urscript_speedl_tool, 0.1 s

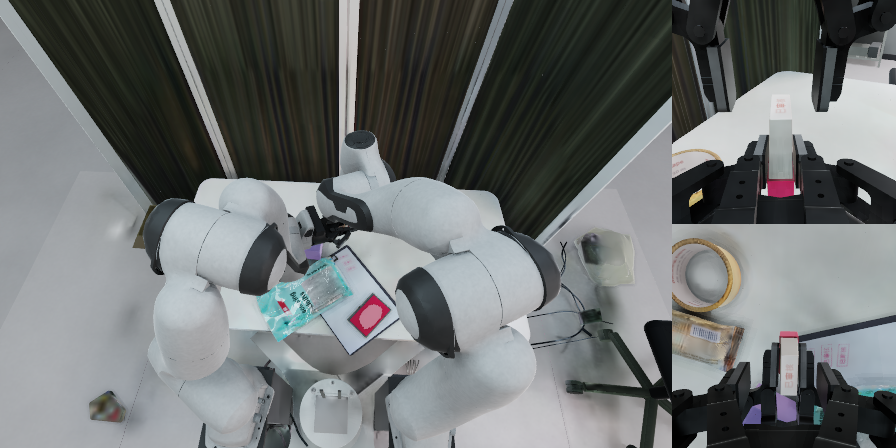R 50 930 568, 0 100 1, 39 1 -92, 46. L 45 982 562, 90 26 36, 37 0 -93, 17. Camera 1120, -1 87 50, 100 1 0

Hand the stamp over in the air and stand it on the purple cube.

speedl(in_tool([0.065, 0.081, -0.094, 0.01, -0.01, 0.37]), a=5) # right
rq_move(116) # right
speedl(in_tool([-0.003, -0.009, -0.029, 0.04, 0.01, -0.05]), a=5) # left
rq_move(255) # left
